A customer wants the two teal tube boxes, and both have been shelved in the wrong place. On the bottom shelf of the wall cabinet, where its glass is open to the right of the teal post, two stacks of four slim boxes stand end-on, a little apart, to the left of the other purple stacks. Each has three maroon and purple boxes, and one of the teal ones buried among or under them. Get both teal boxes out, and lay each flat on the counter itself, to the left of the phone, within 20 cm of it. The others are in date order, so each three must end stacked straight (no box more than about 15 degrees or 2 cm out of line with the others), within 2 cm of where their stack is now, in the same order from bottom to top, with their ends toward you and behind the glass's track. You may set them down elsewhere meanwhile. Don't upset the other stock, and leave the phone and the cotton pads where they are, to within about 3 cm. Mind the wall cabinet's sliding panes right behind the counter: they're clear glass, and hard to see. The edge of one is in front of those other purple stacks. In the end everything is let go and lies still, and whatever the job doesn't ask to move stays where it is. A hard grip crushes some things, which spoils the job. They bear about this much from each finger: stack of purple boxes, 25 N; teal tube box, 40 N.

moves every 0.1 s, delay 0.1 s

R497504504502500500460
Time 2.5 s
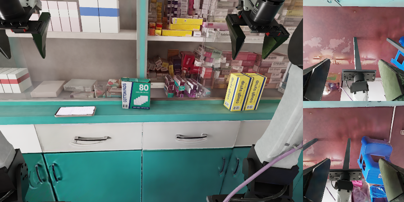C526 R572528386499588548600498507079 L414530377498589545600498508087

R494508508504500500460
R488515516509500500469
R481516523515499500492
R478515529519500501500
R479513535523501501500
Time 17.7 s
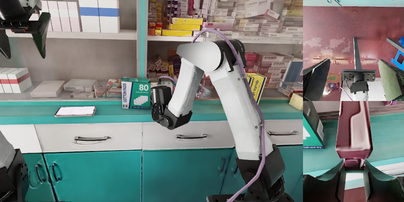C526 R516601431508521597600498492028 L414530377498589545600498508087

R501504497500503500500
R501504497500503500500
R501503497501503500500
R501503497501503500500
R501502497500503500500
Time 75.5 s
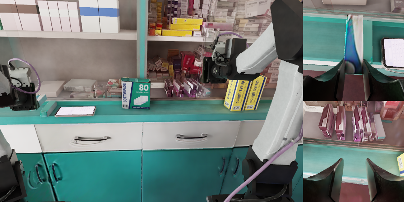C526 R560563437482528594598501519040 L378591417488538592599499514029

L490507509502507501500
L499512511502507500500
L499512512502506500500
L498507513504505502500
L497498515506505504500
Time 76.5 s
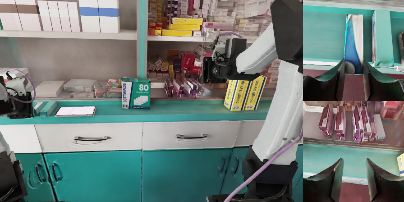C526 R560563437482528594598501519040 L375601419490540591599497512029

L500497512505504502500
L500498511504504502500
L500499511504504502500
L501499510504504502500
L501499509504504502500
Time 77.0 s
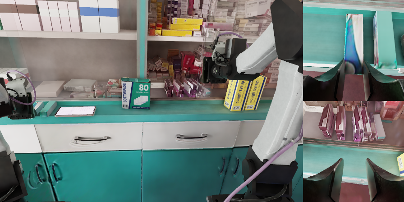C526 R560563437482528594598501519040 L374602420490539591599498512029

L502499508503504501500
L502499508503504501500
L502499507502504501500
L502499507502504501500
L502499507502504501500
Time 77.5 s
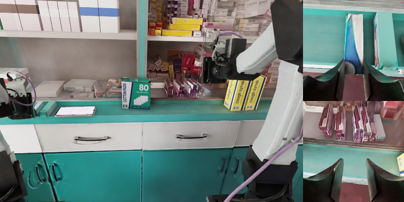C526 R560563437482528594598501519040 L374602420490538592599499512029

L503499506502504501500
L503499504502503501500
L503499502
L502499502
L502499501
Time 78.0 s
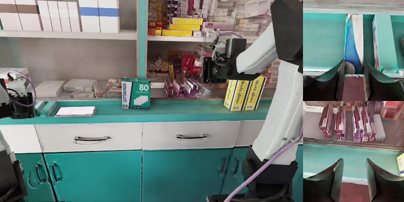C526 R560563437482528594598501519040 L374602421492536593600499509029

hold
hold
hold
hold
hold
L499500500500500500514
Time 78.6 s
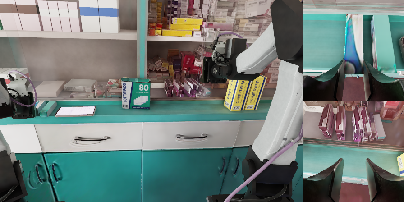C526 R560563437482528594598501519040 L375602422493536593600499508029

L499500500500500500513
L499500500500500500510
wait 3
L499496495
L499492490
L501482481
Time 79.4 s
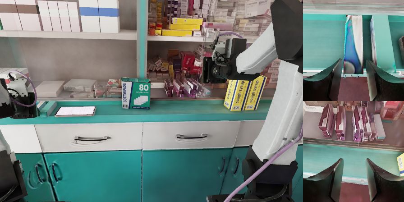C526 R560563437482528594598501519040 L375602422493536593600499508042

L502473471
L501461466
L501455467
L503457470
L507464470496500497500
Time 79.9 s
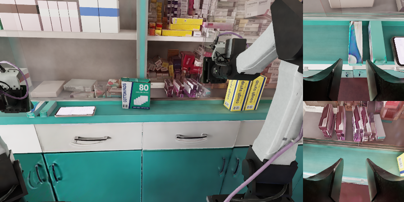C526 R560563437482528594598501519040 L374586414492532595600502508042

L508469469494500496500
L508471467494500495500
L507473469494500496500
L506474472495500496500
L506482479495500496500
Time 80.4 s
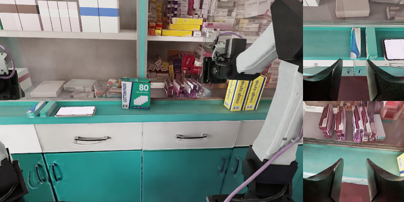C526 R560563437482528594598501519040 L375572406492533594600501508042

L505487485496500497500
L503493489497500498500
L502495491
L501493492
L500491493
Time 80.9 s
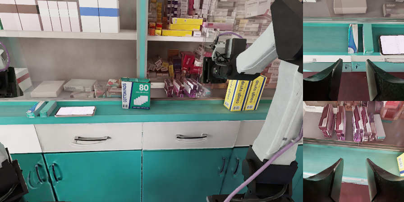C526 R560563437482528594598501519040 L376571404494536593600498507042

L500491493
L500491495
L500494497
L500498499
hold
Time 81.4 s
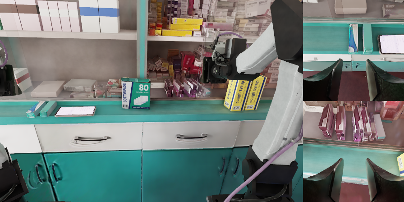C526 R560563437482528594598501519040 L376569403494536593600499507042

hold
hold
hold
hold
hold
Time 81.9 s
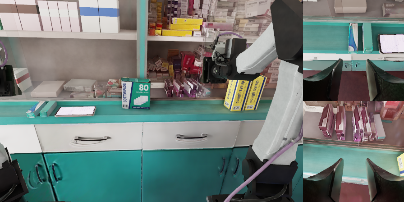C526 R560563437482528594598501519040 L376569403494537593600498507042

hold
hold
hold
hold
hold
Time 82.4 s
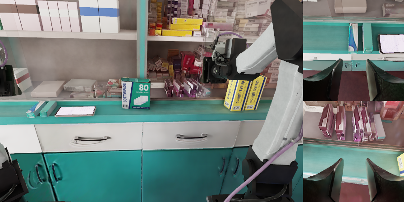C526 R560563437482528594598501519040 L376569403494536593600499507042

hold
hold
hold
hold
hold
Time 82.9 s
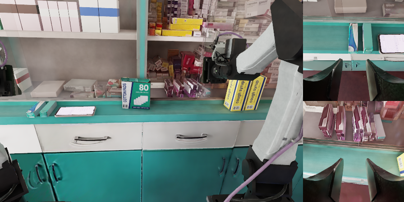C526 R560563437482528594598501519040 L376569403494536593600499507042

done
